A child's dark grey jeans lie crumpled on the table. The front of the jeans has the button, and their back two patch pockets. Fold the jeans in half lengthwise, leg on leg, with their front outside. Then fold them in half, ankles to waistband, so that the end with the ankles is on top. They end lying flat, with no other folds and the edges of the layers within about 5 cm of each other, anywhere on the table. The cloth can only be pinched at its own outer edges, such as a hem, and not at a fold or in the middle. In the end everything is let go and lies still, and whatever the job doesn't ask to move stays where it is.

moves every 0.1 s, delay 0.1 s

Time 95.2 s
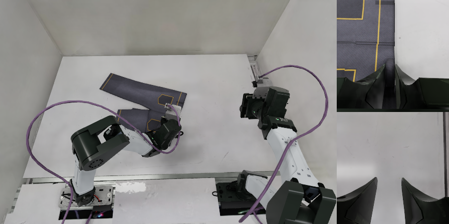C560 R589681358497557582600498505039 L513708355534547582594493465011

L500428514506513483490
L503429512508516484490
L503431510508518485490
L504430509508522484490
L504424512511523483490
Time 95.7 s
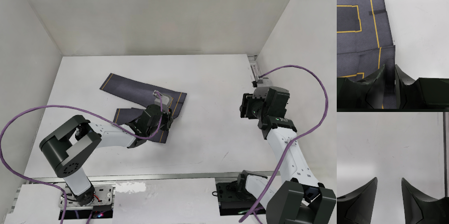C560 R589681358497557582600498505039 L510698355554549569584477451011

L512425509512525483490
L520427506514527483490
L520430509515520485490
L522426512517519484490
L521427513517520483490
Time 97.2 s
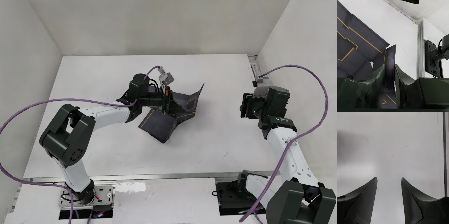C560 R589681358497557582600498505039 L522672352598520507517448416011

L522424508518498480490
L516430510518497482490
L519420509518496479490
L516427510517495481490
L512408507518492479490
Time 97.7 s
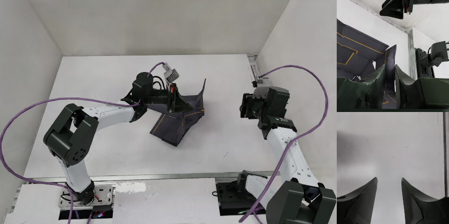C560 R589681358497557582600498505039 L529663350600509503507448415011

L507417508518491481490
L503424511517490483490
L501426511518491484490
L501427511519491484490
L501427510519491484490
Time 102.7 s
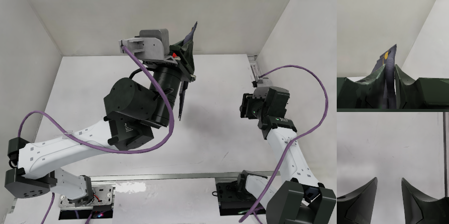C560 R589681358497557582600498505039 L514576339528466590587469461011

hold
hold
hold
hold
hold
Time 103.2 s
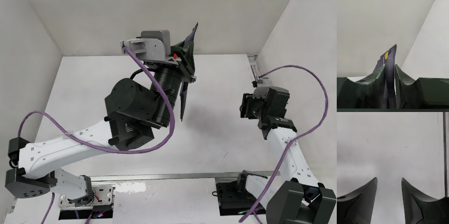C560 R589681358497557582600498505039 L515577339529466590587469461011

hold
hold
hold
hold
hold
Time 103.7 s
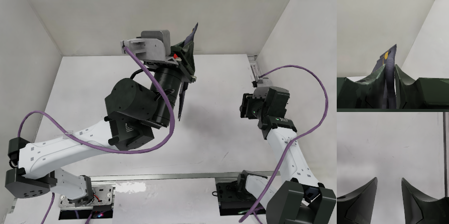C560 R589681358497557582600498505039 L515577339529466590587469461011

hold
hold
hold
hold
hold
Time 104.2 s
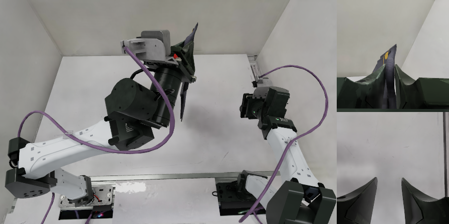C560 R589681358497557582600498505039 L515577339529466590587469461011

hold
hold
hold
hold
hold
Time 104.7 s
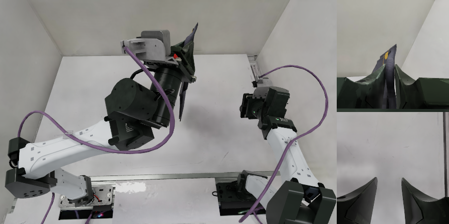C560 R589681358497557582600498505039 L515577339529466590587469461011

hold
hold
hold
hold
hold
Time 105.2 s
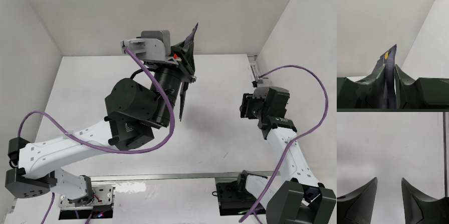C560 R589681358497557582600498505039 L515577339529466590587469461011

hold
hold
hold
hold
hold
hold
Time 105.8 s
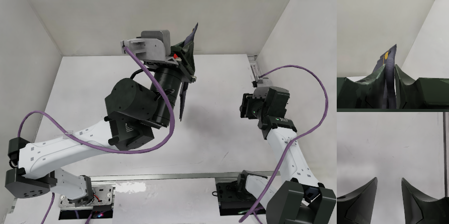C560 R589681358497557582600498505039 L515577339529466590587469461011

hold
hold
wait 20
R500500500500500500527 L487508502499497500490
R500500500500500500527 L475516503498495500490
R500500500500500500520 L468518504498494500490
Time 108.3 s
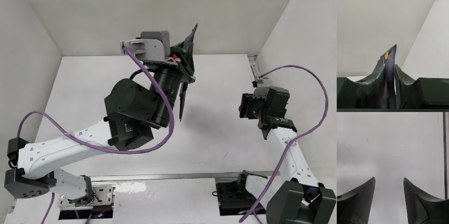C560 R589681358497557582600498505056 L514579339529467590587470461011

L461515504498493498490
L458513503498493496490
L461514503498494496490
R485502500501499500500 L464515503498494496490
R470505499 L466514503498495496490
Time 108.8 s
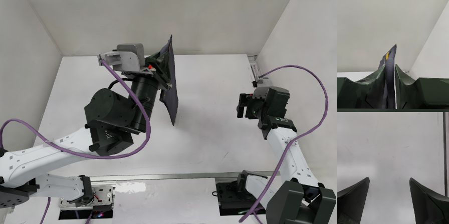C560 R589681358497557582600498505066 L499586340524470592590472468011

R457508498503498501500 L467516504498495496490
R467506498503500501500 L476513503498496497490
R472504499505503501500 L476512503498497497490
R471502502506504501500 L476515503498497498490
R462504501506503501500 L472520504498497500490
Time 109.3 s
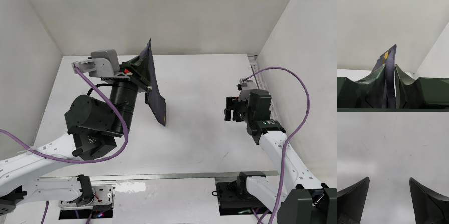C560 R576684356492558581599498511066 L488590341518470594591469472011

R469502502505503502500 L480516503
R473502503505505502500 L482515502498499500490
R472504504505506502500 L483516502498500501490
R463509502505504501500 L479523504497499502490
R470508501504503501500 L485519504498500502490
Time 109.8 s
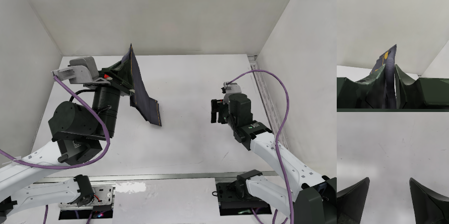C560 R560686356490554584599497514066 L474595342511471595592466479011

R473506502505505502500 L496512503
R472504503506506502500 L507507503499503502490
R463505503506504502500 L512508504498503503490
R469505502504503502500 L511508504498502503490
R471502504505504503500 L510507504498501502490
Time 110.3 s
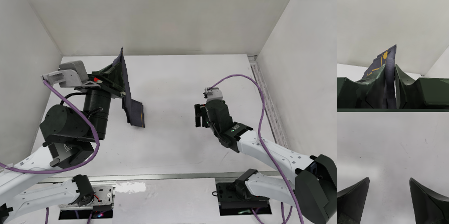C560 R545691354488553584598495517066 L469597341510472595592466480011

R468497506507505504500 L509506504
R457496505508503504500 L509505504
R463494506507503504500 L506503502
R464491509508504505500 L503500500
R463490509509505506500 L500498499
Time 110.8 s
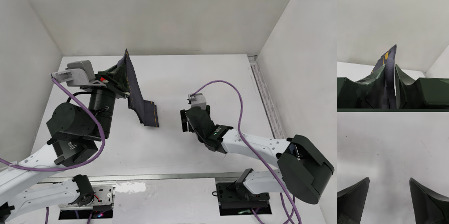C560 R533696352487553584598493519066 L471600343511474596592468480011

R454493507508503506500 L499497499
R462493505507502505500 L499497499
R464493506507503505500 L499497499
R462492506507504505500 L499497499
R455495505507503505500 L499497499
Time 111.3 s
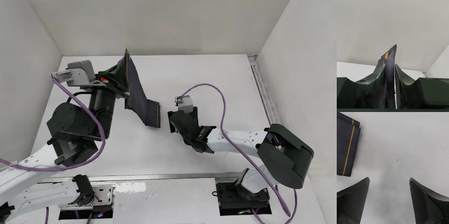C560 R519697353486548587598494519066 L471600343511474596593468480011

R462496504506502504500 L499497499
R469496504506503504500 L499497499
R475494505505504504500 L499497499
R474493505505503505500 L499497499
R476494503505502504500 L498498500
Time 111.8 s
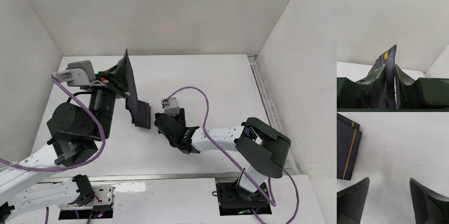C560 R506699353485545588598494520066 L471600343512474596592468480011

R481495502504502504500 L498498500
R484495503504503503500 L498498500
R485494503504503503500 L498498500
R485494503504503503500 L498498500
R485495502503502503500 L498498500
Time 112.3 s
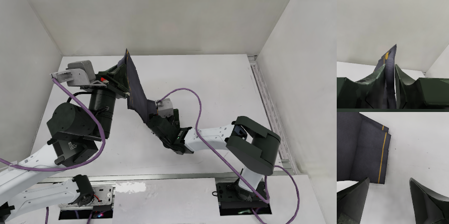C560 R501700353484543589598495520066 L471600343512474596592468480011

R486495502503502503500 L499498500
R489495502503502503500 L499498500
R492494502503502502500 L499498499
R493494502503502502500 L499498499
R494494503503502502500
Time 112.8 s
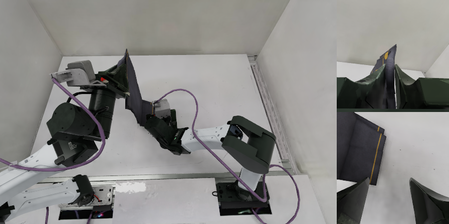C560 R498700353483543589598495521066 L471600343512474596592467480011

R494494503502502502500
R495495502502502502500
R495495502502502502500
R498497501
hold
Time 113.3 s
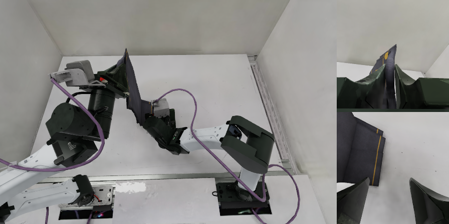C560 R497699353484541590598496520066 L471599343511473596592467480011

hold
hold
hold
hold
hold
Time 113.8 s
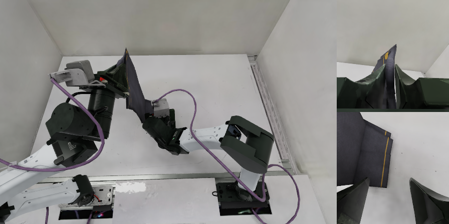C560 R497699354485540590598496519066 L471599343511473596592467480011

hold
hold
hold
hold
hold
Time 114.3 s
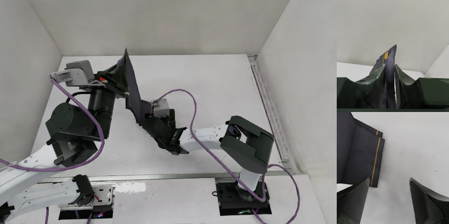C560 R497699354485540590598496519066 L471599343511473596592467480011

hold
hold
hold
hold
hold
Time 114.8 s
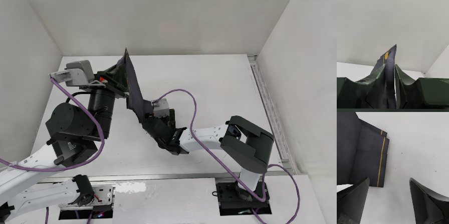C560 R497699354485540590598496519066 L471599343511473596592467480011

hold
hold
hold
hold
hold
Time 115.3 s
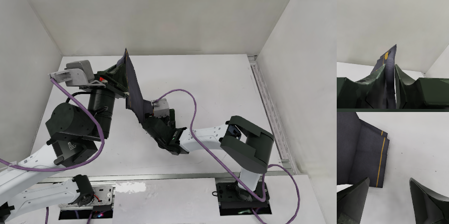C560 R497699354485540590598496519066 L471599343511473596592467480011

hold
hold
hold
hold
hold
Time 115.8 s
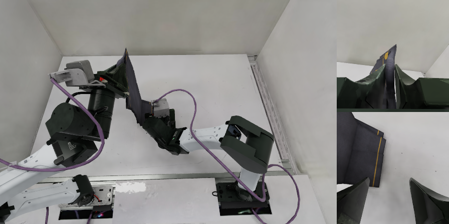C560 R497698354485540590598496519066 L471599343511473596592467480011

hold
hold
hold
hold
hold
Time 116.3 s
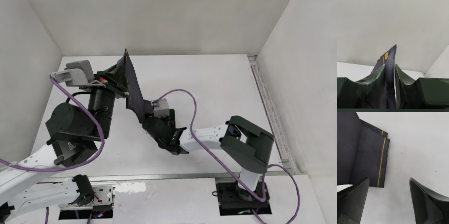C560 R497698354485540590598496519066 L471599343511473596592467480011

hold
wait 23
R496501507501499500500
R493502514501497500500
R490502520501496501500
R489504523502495500500
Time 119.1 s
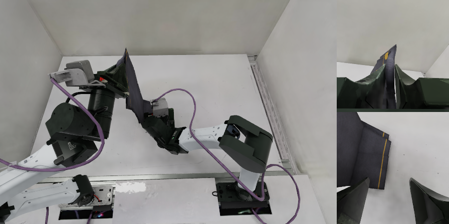C560 R495698354483540590598497520066 L471599343511473596592467480011

R489503523502494500500
R486502522502493500500
R486503521502493500500
R486504520502494501500
R490514514502495500500
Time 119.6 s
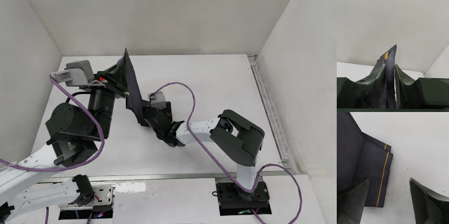C560 R492700364479538590597497525066 L471599343511473596592467480011

R493522507501496500500
R495526503501497500500
R498525501
R500522500
R502516499
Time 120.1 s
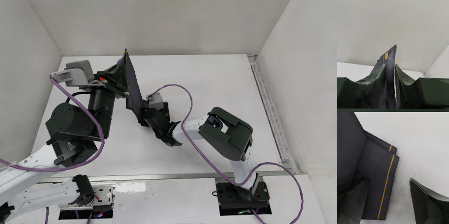C560 R489707367475537589596497528066 L471599343511473596592467480011

R504516498
R506517497
R507520497
R508522496499499497500
R508522496499499497500
